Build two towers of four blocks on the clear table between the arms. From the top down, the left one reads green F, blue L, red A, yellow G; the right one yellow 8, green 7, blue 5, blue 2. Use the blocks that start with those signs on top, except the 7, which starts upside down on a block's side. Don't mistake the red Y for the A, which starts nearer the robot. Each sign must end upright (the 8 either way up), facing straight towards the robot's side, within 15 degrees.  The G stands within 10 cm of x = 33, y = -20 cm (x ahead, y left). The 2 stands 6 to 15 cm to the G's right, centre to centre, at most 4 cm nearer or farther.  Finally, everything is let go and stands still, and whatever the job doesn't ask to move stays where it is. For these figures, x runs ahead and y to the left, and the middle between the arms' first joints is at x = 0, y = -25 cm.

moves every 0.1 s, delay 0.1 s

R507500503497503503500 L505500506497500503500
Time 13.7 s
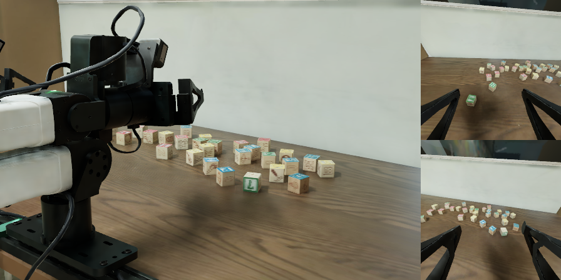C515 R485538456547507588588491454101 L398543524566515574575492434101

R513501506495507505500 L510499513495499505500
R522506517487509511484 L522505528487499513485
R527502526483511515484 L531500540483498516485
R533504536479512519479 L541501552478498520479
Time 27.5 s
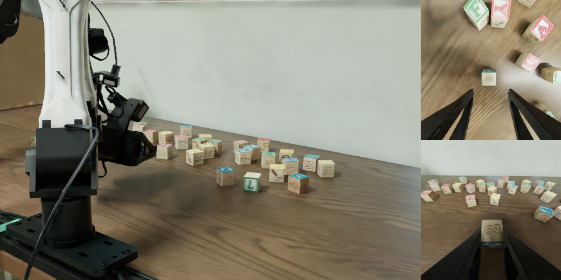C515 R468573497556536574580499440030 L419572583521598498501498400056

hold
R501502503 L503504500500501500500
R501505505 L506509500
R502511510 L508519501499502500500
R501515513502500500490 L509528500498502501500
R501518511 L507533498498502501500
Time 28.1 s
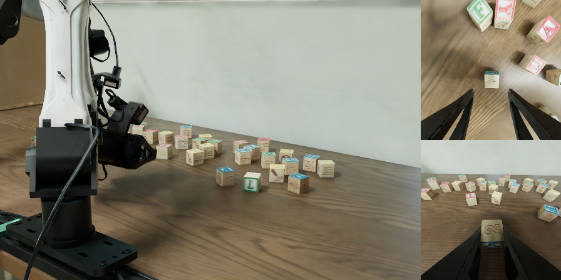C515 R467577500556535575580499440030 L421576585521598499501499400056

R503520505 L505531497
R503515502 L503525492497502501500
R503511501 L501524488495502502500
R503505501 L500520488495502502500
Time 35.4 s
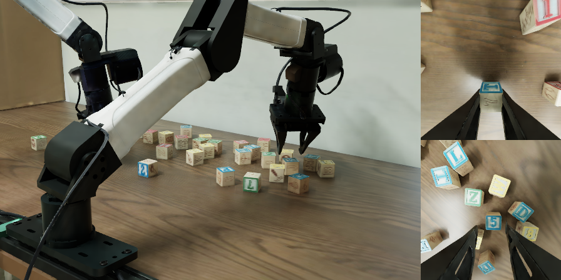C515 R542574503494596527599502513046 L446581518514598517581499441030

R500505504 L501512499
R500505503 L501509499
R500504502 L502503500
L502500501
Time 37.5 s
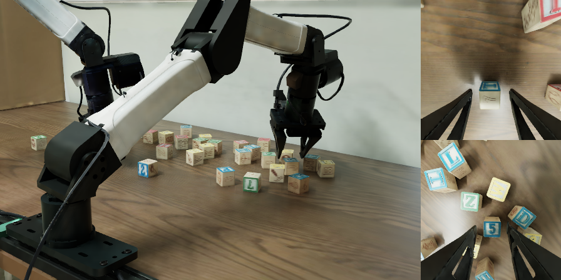C515 R542578505494595529599502513050 L447581519515597518581498441060

R497510498 L502455528501505499500
R498509499 L501458545498505502500
R497510498 L501473569494502504500
R496511498 L497496578490502508500
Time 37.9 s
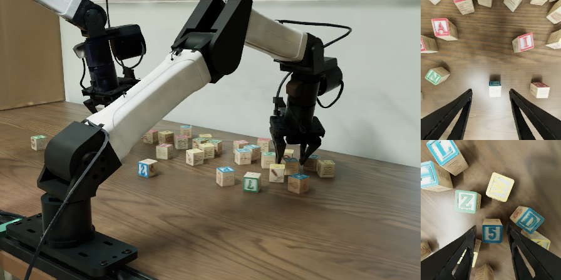C515 R542582505494595530599502513050 L448566532514598517581499442060

R496508498 L495512576488501509500
R496506498 L496515572488501508500
R497504499 L499510553491502505500
R497503499 L501508538493502503500
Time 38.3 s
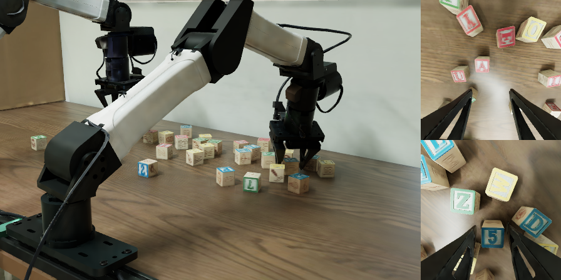C515 R542583505494595530599502513050 L446570558501600504584501446060

R497503499 L500504517495503501500
R497503499 L503503507498503499500
R497503499 L500500499498503499500
R497503499 L498499499498503500500
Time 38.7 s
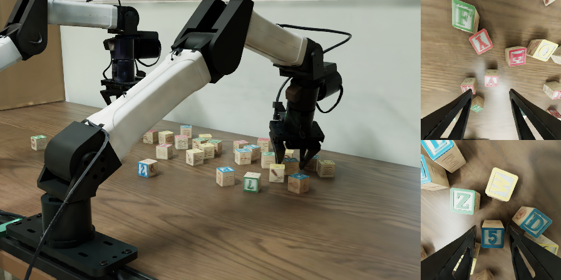C515 R542583505494595530599502513050 L447571562500600502584501446060

R497503499 L498501498498502500500
R497503499 L498502499
R498502499 L497503499
L496503498
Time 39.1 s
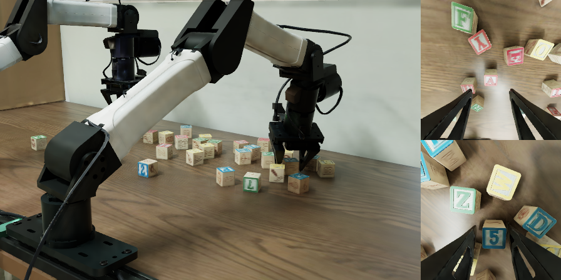C515 R542584504493596529599503513050 L447570562501600501583500444060

L496503499
L496503498
L498501499
hold
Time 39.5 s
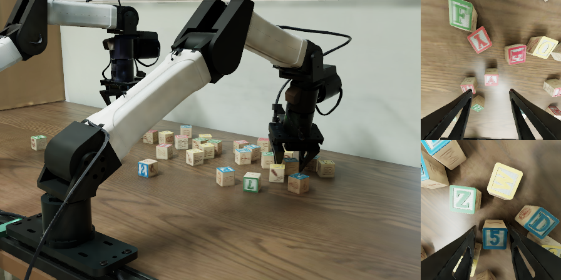C515 R542585504493596529599503513050 L446571561500600499583500444060

hold
hold
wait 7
R500498500500499499469 L502496499502500498491
R500498500500499499469 L504494498503500497491
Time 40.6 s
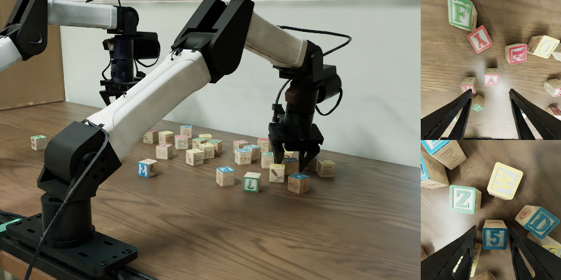C515 R542585504493596529599503513034 L446572562500600500583500444056

R500497501500499500485 L500511494500500500495
R500497501500499500489 L499524492499500501500
R501484503503499499489 L499528492
R503471506506500498489 L498525492
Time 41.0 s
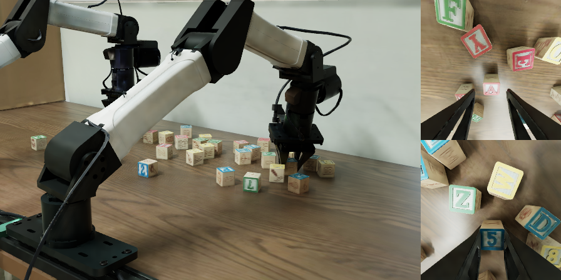C515 R542585504493595529599504513031 L446581561500600499583500444051

R502461508509500498490 L500513495
R501452510511499499490 L500508495
R502439507512503498490 L500504495
R503434502512507498490 L500501495
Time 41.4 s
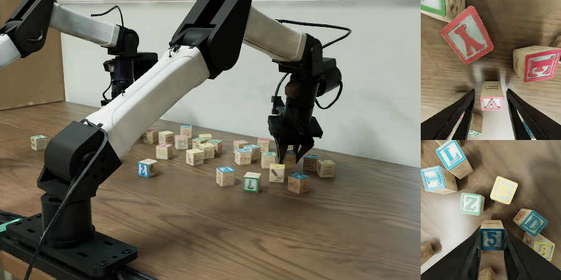C515 R541578507492593535599503514031 L446585561500600499583500444051

R490446494508515499490 L500499495
R478462489504520500490 L501498496
R454484486499525502490 L501498495
R437498488495528501490 L501498495
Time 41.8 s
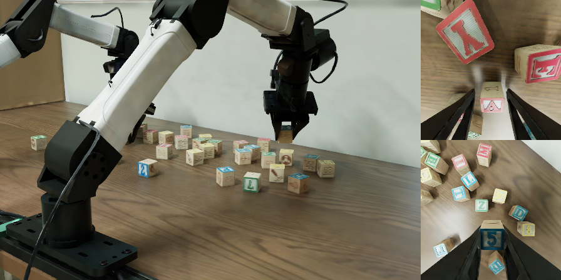C515 R535567504500591542600502497031 L445585561499600499583500444051

R423504490494528501490 L501498496
R423503490494530501490 L502495497
R428509487493527501490 L503494499
R432517487492524500490 L502494500
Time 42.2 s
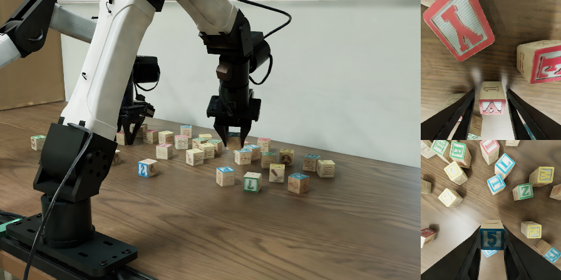C515 R505571501504594534597504477031 L445586560499600499583500444051

R448521490494517499490 L501496501
R463520492496513498490
R486514496499510497490
R500511499500507496490
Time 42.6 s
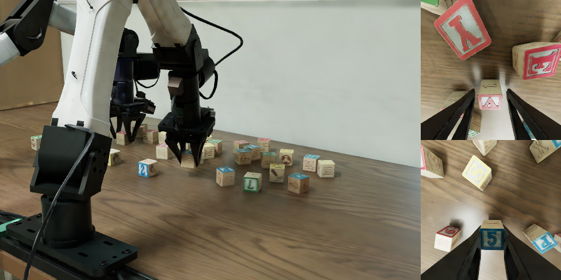C515 R488581498505596526594504466031 L446585560500600499583500444051

R505508501501505496490
R504509500500503497490
R503510498498502498490
R502509499498501498490
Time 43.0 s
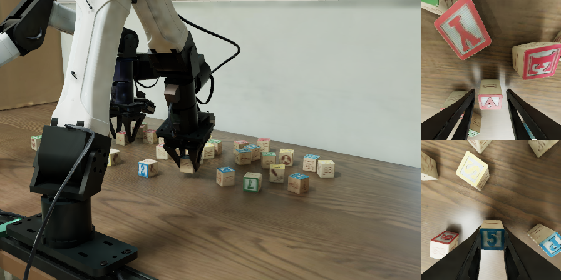C515 R488582499508595529593504463031 L446585560500600499583500444051

R502508499498501498530
R502506499498501498530
R502505498497501498518
R502505498497501498500
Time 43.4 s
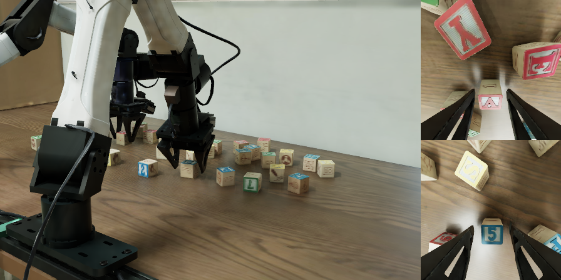C515 R488583499508595529593504463059 L446585560500600499583500444051

R504503500494501499500
R505501501491501500500
R506498505484501504500
R508495509479500506500
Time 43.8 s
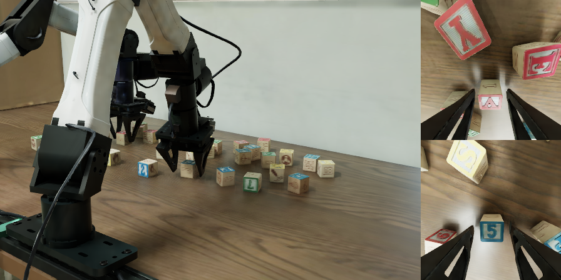C515 R487583496503599517592504462059 L446585560500600499583500444051

R509497511476500507500
R509500511475500508500
R507504508481500506500
R506507507487499503500
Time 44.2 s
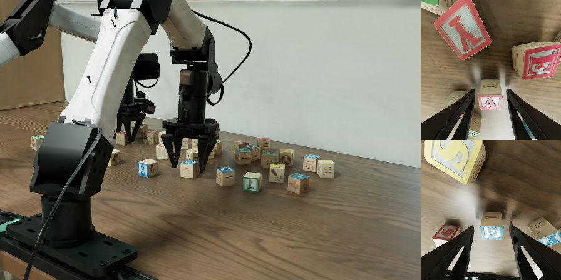C515 R488583498491599486592502461059 L446585560500600499583500444051

R505504504493499501500
R506502505
R505500503
R505501502
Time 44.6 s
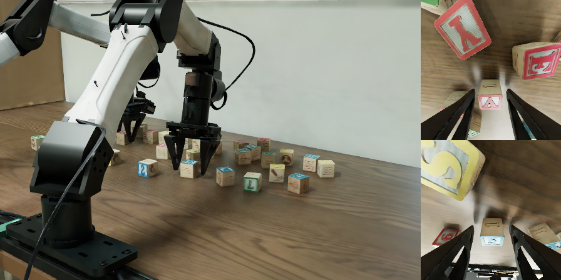C515 R488583498490598481592502461059 L446585560500600499583500444051

R504501501
R504501501
R504501500
R503501500
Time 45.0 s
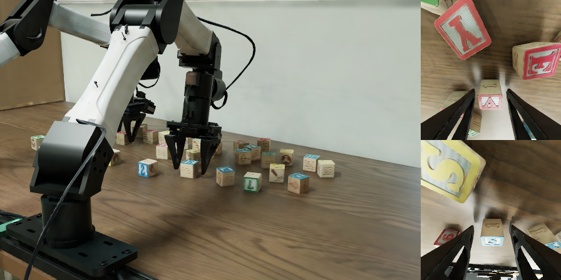C515 R488583499489598481592502461059 L446585560500600499583500444051

R503501500
R502501499
R502500499
hold
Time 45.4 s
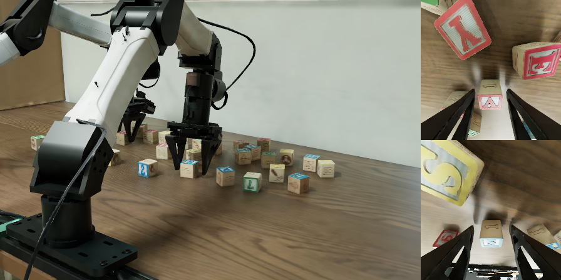C515 R489584499490598480592501461059 L446585560500600499583500444051

hold
hold
R500500500500500500460 L500500500500500500468
R500499500500500500460 L500500500500500500468
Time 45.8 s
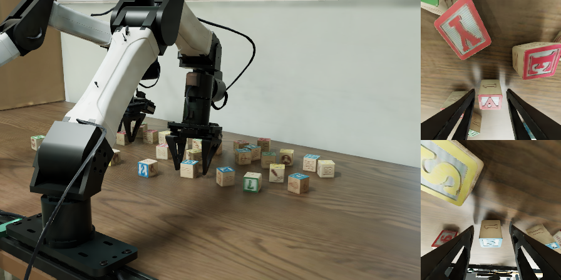C515 R489584499491598480592501462038 L446585560500600499583500444034

R500499500500500500481 L500500500500500500486
R500499500500500500490 L500500500500500500491
R501482502504501498490 L501485502503499498491
R502465505509502496490 L502470503506499496491
R499454501514504493490 L502456503508494494490
